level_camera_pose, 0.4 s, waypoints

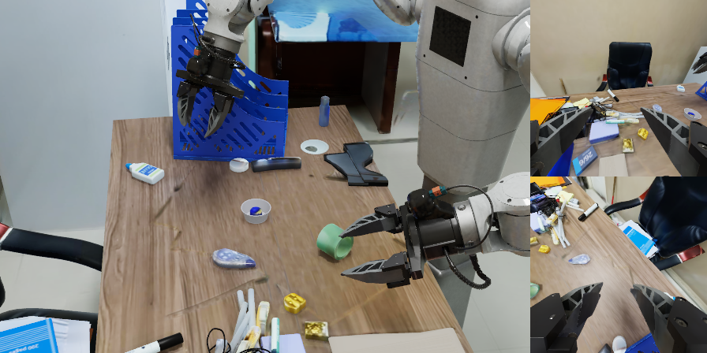R -130 664 1180, -29 87 -39, -85 -5 52, 50. L 127 653 777, -94 32 6, 6 -1 100, 79. Camera 862, 0 55 83, 100 0 0
R468666545471587461415495552050 L532663444406532506506499600079

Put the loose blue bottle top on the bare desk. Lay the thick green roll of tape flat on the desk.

R486683538490594468401493510050 L538681477419543539542498591079
